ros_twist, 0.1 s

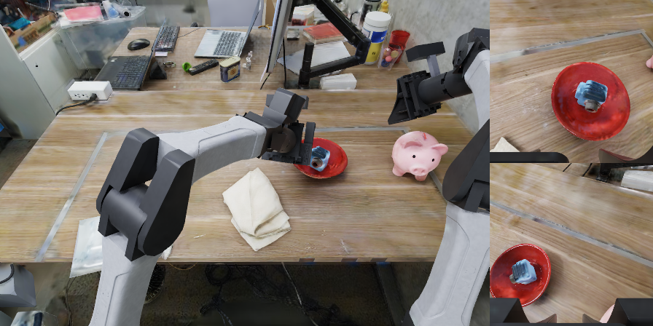R 497 -364 191, 58 38 -72, 45 -89 -11, 31. L 438 -100 111, 62 -41 -67, -39 -90 20, 69. Camera -73 25 639, 69 0 -72, -1 -100 -1

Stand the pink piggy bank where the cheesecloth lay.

right_twist: {linear: {x: -0.025, y: -0.099, z: 0.034}, angular: {x: -0.38, y: -0.11, z: 0.34}}
right_gripper: {position: 0.030}
left_twist: {linear: {x: -0.071, y: 0.107, z: -0.036}, angular: {x: -0.14, y: 0.30, z: 0.41}}
left_gripper: {position: 0.070}
